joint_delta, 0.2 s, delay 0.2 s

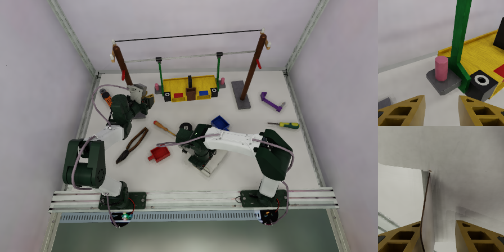R joints 62 101 74 -67 -1 11, 141 -43 70, -5 -7 -100, 77 -63 0, 23. L joints -6 87 42 31 24 6, 432 196 187, 84 -49 -22, -50 -86 1, 29. Camera -172 10 950, 50 0 -87, -1 -100 -1

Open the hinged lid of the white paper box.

R498503497507503498499 L500500500500500500501
